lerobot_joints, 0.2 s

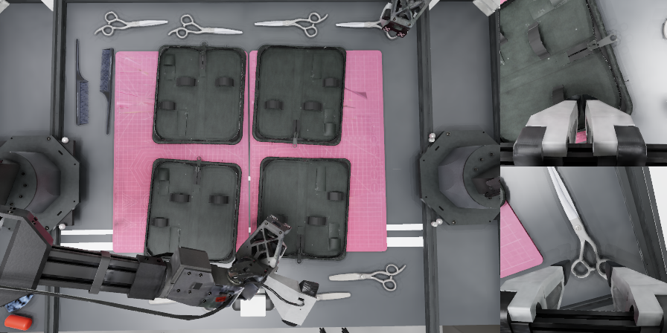R joints -66 17 18 -3 56 -40, 352 -309 38, -1 -1 -100, 92 -39 0, 36. L joints -20 30 1 24 41 -7, -129 -53 44, 14 -42 -90, -85 41 -32, 0. Camera -3 1 700, 5 0 -100, -1 -100 0
{"right_j1.pos": -66.2, "right_j2.pos": 17.1, "right_j3.pos": 18.3, "right_j4.pos": -2.7, "right_j5.pos": 56.2, "right_j6.pos": -40.4, "right_grip.pos": 63, "left_j1.pos": -19.7, "left_j2.pos": 29.8, "left_j3.pos": 1.0, "left_j4.pos": 24.4, "left_j5.pos": 40.6, "left_j6.pos": -7.5, "left_grip.pos": 0}

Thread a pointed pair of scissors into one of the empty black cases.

{"right_j1.pos": -66.2, "right_j2.pos": 17.9, "right_j3.pos": 18.5, "right_j4.pos": -2.6, "right_j5.pos": 55.1, "right_j6.pos": -40.2, "right_grip.pos": 62, "left_j1.pos": -19.8, "left_j2.pos": 30.3, "left_j3.pos": 1.3, "left_j4.pos": 24.8, "left_j5.pos": 40.0, "left_j6.pos": -8.2, "left_grip.pos": 0}
